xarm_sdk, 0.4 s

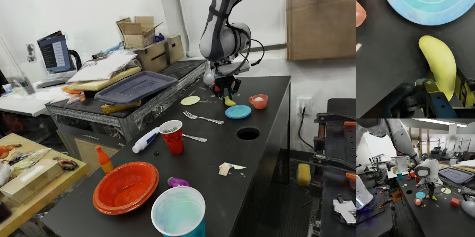R 550 -252 15, 0 0 -100, 82 57 0, 26. Camera 219 548 433, 54 -70 -47, -84 -50 -23
arm.set_servo_cartesian([550.4, -252.1, 15.1, 179.9, -0.1, 124.4])
arm.set_gripper_position(250)

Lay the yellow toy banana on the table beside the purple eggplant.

arm.set_servo_cartesian([551.7, -249.2, 77.6, 179.9, -0.1, 124.4])
arm.set_gripper_position(0)
